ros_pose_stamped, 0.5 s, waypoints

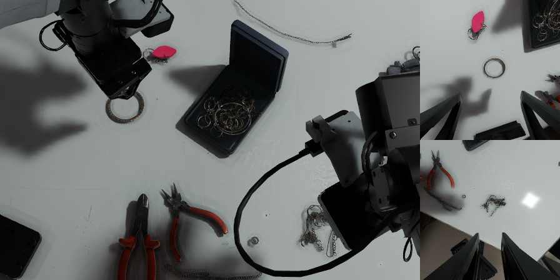R 191 -160 171, 9 15 -98, 80 -60 -2, 31. L 265 199 105, 2 -4 -100, -46 -89 2, 83. Camera -40 -82 882, 32 14 -94, 40 -92 0
right_pose: {position: {x: 0.1910, y: -0.1602, z: 0.1707}, orientation: {x: -0.890, y: -0.448, z: -0.074, w: 0.046}}
right_gripper: {position: 0.0309}
left_pose: {position: {x: 0.2647, y: 0.1985, z: 0.1047}, orientation: {x: 0.972, y: -0.234, z: 0.016, w: 0.014}}
left_gripper: {position: 0.0827}

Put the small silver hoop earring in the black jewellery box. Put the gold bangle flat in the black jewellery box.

right_pose: {position: {x: 0.1499, y: -0.0735, z: 0.0670}, orientation: {x: -0.760, y: -0.650, z: 0.001, w: -0.002}}
right_gripper: {position: 0.0307}
left_pose: {position: {x: 0.2604, y: 0.1884, z: 0.0463}, orientation: {x: 0.970, y: -0.243, z: -0.011, w: 0.004}}
left_gripper: {position: 0.0822}
